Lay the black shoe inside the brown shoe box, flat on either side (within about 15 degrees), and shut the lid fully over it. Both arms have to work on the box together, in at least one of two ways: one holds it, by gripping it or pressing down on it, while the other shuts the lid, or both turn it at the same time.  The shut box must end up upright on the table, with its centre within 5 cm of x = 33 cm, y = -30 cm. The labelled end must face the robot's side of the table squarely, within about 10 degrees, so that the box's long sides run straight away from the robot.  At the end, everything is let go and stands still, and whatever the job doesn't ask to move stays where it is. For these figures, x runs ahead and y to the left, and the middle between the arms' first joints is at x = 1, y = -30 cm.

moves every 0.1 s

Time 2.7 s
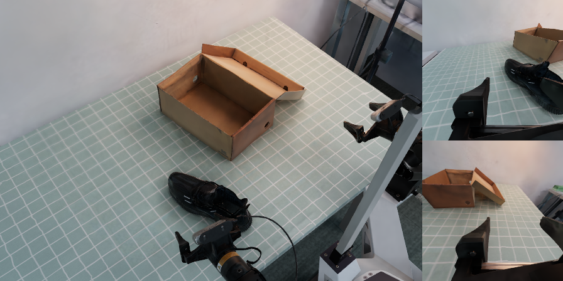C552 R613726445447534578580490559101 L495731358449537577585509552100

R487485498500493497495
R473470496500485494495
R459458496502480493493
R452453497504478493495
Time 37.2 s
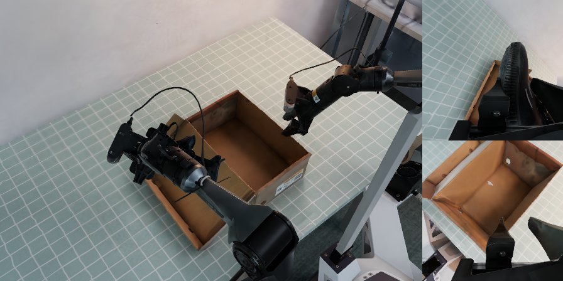C552 R556722432450586509519501598052 L467702392475580555541457580061

R501499528501517499500 L532500532500511500490
R501499529500517499500 L531500532500511500490
R501498529501517499500 L532500532500511500490
R501499529501517499500 L531499533500510500490
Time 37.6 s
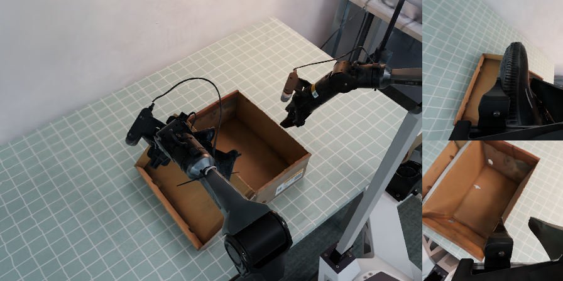C552 R558721440454587518538501593053 L477702402484581557552458575061

R501499529501518499500 L531499533501510500490
R501499529501518500500 L531498533501509501490
R502499529501518500500 L531498533501509501490
R502499529501517500505 L531498534502509501490
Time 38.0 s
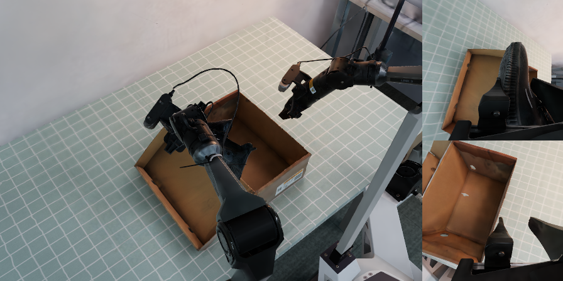C552 R559721448458587527555501583054 L488703412490581557560459569061

R502498530502517500505 L531498534502508501490
R501498528502516500500 L529497532502508501490
R501499521502512500500 L521497523502505500490
R500499518502510500500 L517497519503504500490
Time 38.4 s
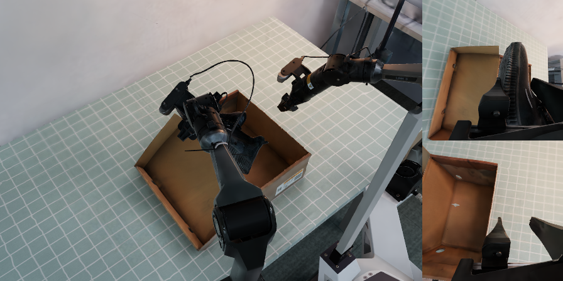C552 R560721454463587533568501574058 L497703420495581558565458563061

R500499517502509500500 L516497518503503501490
R500498517502508500500 L516497518503503501490
R500498515502507500500 L514497516502503501490
R500498513502506500500 L511496514502502501490
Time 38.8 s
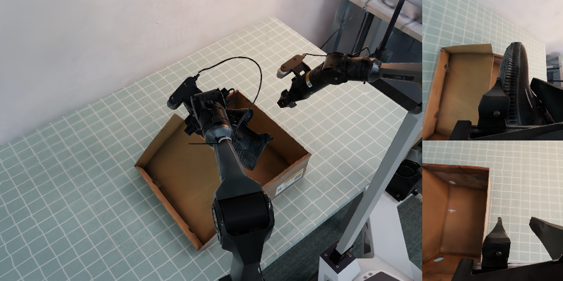C552 R561721458465586537573500568058 L501703425497581559568458561061

R499499512501505500500 L510496512502502500490
R499499511501505500500 L509497510
R499499511502504500500 L509498509502502500490
R499499511502504500500 L509498509
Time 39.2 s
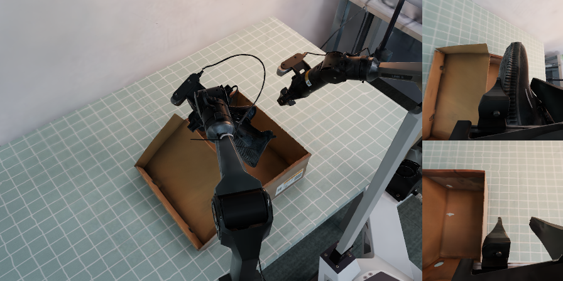C552 R561721459467586538576501565058 L503703427498581559568458560061

R499499511502504500500 L509497509
R498498509502503500500 L507496508
R498498507 L504497506
R498498506 L503497504
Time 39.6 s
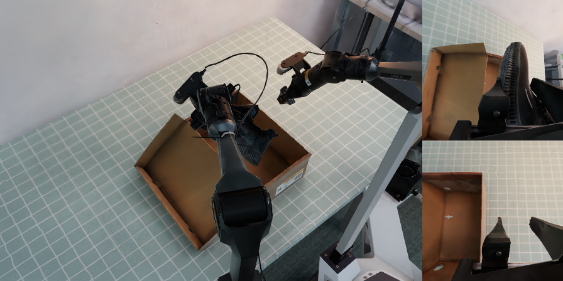C552 R561721460467586540578501563058 L505703428498581559569458559061

R498499506 L502497503
R498499505 L502497503
R498499504 L502497503
R499499503 L502497503
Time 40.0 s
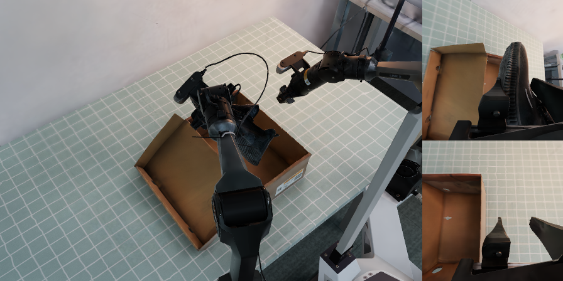C552 R561721461468585541578500562058 L505703429498580559569458559061

R499499502 L502497503
L501498502
hold
hold
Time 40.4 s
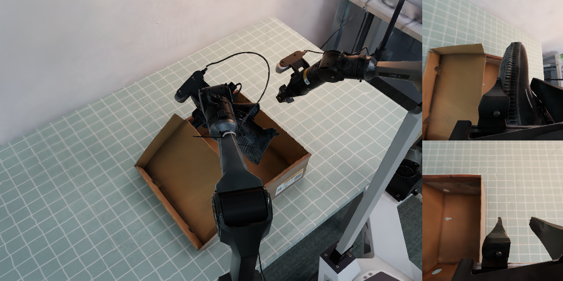C552 R561721462468585541578500562058 L505702429498580560569457558061

hold
L507512504497500503490
L514525508493500506490
L518533511491499508490
L517537510490498511490
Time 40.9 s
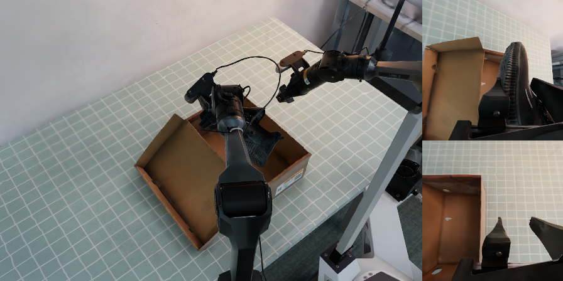C552 R561721462468585541578500562058 L510710432493584554571466561061

L515538510489498512490
L511532507491498511490
L507534504489498513490
L505537501487499516490
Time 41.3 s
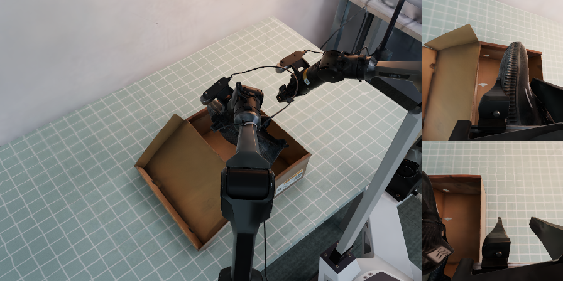C552 R561721462468585541578500562058 L516721436482587547575481564061

L503542499487499516490
L501545498487499515490
L498540497489498513490
L496534495491498510490
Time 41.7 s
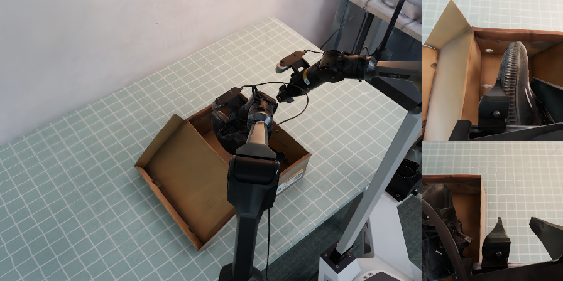C552 R561721462468585541578500562058 L518734437470588538576498565061

L495528494493499508490
L494522493495499506490
L495521493496499504490
L496515493497500503490
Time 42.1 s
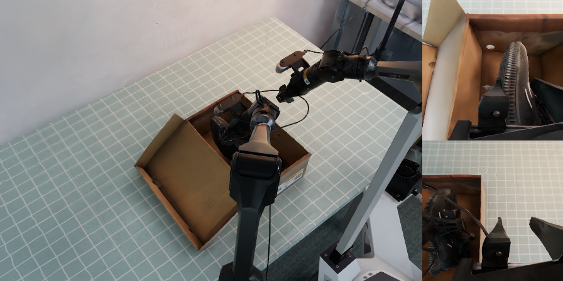C552 R561721462468585541578500562058 L517742437465587534575504566061

L496509493497500502490
L496505493497500502525
L496504493497500502525
L496504493497500503518
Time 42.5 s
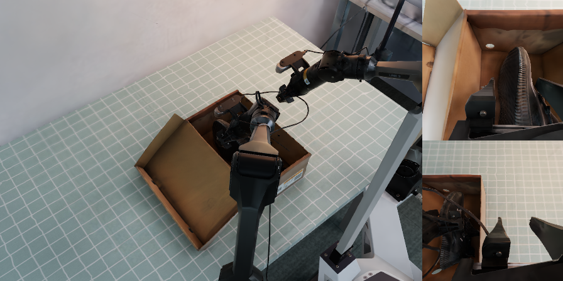C552 R561721462468585541578500562058 L517743438465587535575504566083

L496504493497500502500
L496504493497500502500
L497504493497499501500
L497503494
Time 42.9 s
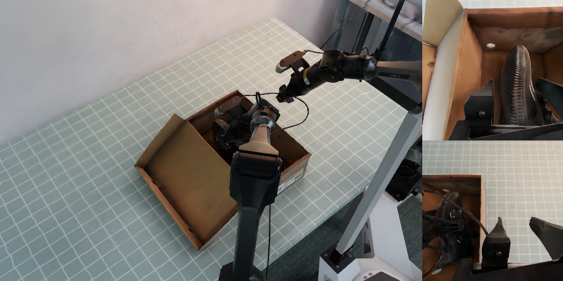C552 R561721462468585541578500562058 L517743437464587534576505565083

L499487494
L501471493
L504459493
L505467496
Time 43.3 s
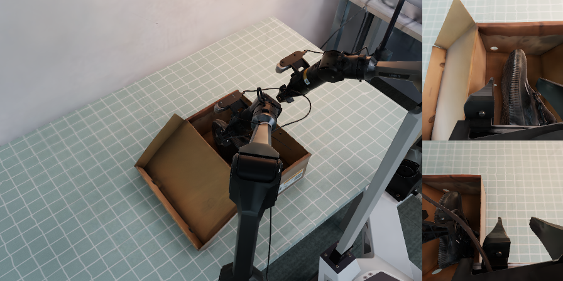C552 R561721462468585541578500562058 L517735435463587533575507566083

L503468492502498497500
L501467487503495494500
L500462484504494493500
L496465478507490489500
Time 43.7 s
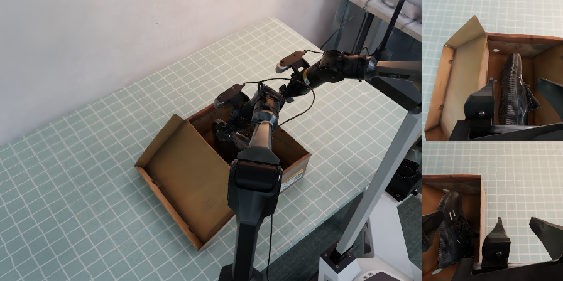C552 R561721462468585541578500562058 L517724430466587535572501569083

L491469473509487487500
L488476468510484485500
L488481467510483484500
L490484469512484483505
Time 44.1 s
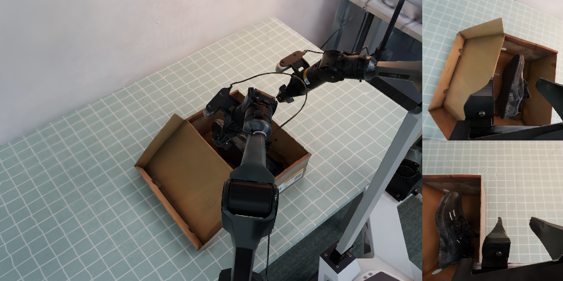C552 R561721462468585541578500562058 L513715419472588538559485579085

L492485471513484483505
L494486471513484483500
L495487471513484483500
L496489471513484483500
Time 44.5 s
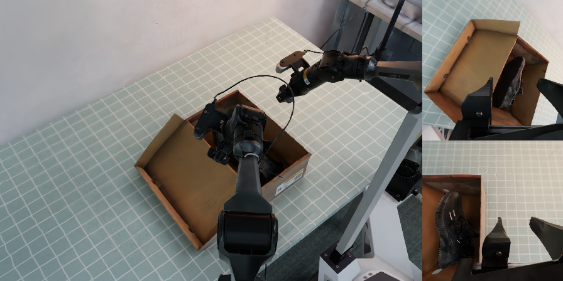C552 R561721462468585541578500562058 L511711407480587545540465585088

L497491471513484483500
L498493472513484483505
L499494472513484484505
L500495473513484484500
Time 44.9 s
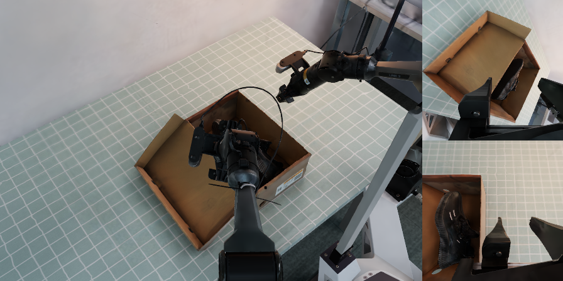C552 R561721462468585541578500562058 L510709396486584553517450585092

L500496474513484484500
L501498475514484483500
L502499475514484483500
L502501477514484483500
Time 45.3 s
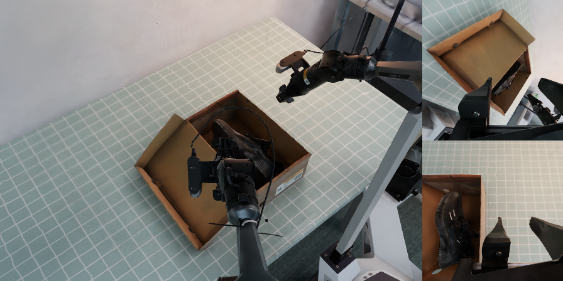C552 R561721462468585541578500562058 L510709385489578561493438578092

L502502478514484484500
R488500491 L503503481513485485505
R475501483 L503503484512486486505
R472501480 L502502488511489488500
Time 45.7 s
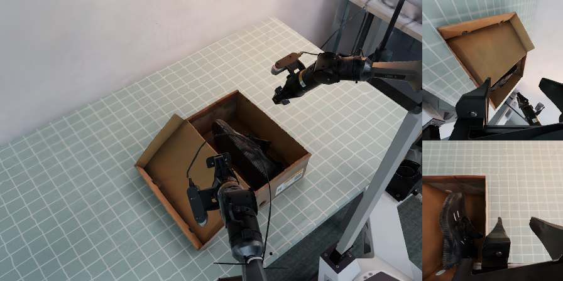C552 R556721459468585541578500562058 L510710377490572569471432567096

R470504479 L502505489511489488500
R469507478 L503509488512489487500
R474507482 L502508490510490489500
R484513487 L503517491509492491500
